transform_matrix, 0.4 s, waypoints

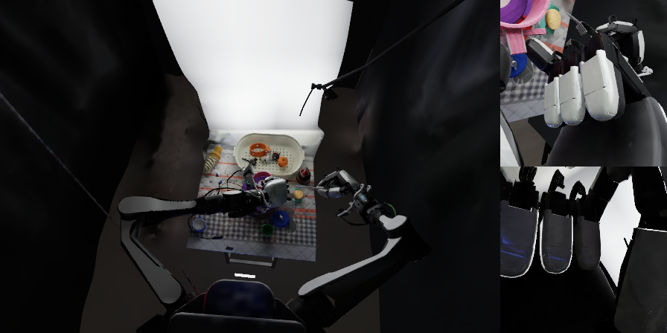R 454 -277 110, 16 98 -13, -95 18 24, 13, tips 36 90 69, 38 51 74, 22 74 7, 37 72 -7, 50 71 -23. L 398 -59 165, 29 8 -95, 31 -95 1, 13, tips 25 -90 76, 25 -50 77, 19 -76 9, 34 -74 0, 49 -77 -18. Camera -94 -8 1162, 52 1 -86, 4 -100 1
right matrix: -0.254 -0.955 0.155 0.454 -0.083 0.182 0.980 -0.277 -0.964 0.236 -0.126 0.110; gripper: 0.013; thumb: 0.036 0.090 0.069; index: 0.038 0.051 0.074; middle: 0.022 0.074 0.007; ring: 0.037 0.072 -0.007; little: 0.050 0.071 -0.023
left matrix: 0.907 0.307 0.289 0.398 0.296 -0.952 0.080 -0.059 0.299 0.013 -0.954 0.165; gripper: 0.013; thumb: 0.025 -0.090 0.076; index: 0.025 -0.050 0.077; middle: 0.019 -0.076 0.009; ring: 0.034 -0.074 0.000; little: 0.049 -0.077 -0.018

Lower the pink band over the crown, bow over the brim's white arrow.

right matrix: -0.264 -0.953 0.150 0.454 -0.076 0.175 0.982 -0.276 -0.962 0.247 -0.119 0.110; gripper: 0.000; thumb: 0.036 0.091 0.069; index: 0.038 0.050 0.074
left matrix: 0.893 0.305 0.331 0.396 0.290 -0.952 0.093 -0.058 0.343 0.013 -0.939 0.153; gripper: 0.000; thumb: 0.025 -0.091 0.076; index: 0.025 -0.049 0.077
